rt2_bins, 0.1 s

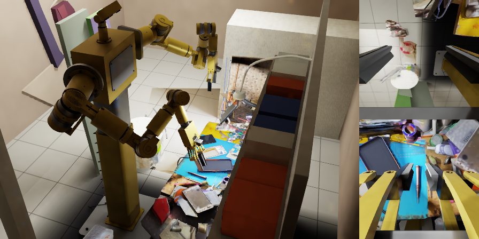R 494 -148 86, 41 -6 -91, -16 -99 0, 24. L 359 487 148, 3 0 -100, 2 -100 0, 91. Camera 860 -1475 1290, -28 78 -56, 94 34 0

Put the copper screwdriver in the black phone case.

0 129 127 122 128 128 127 184 128 128 128 128 128 128 0
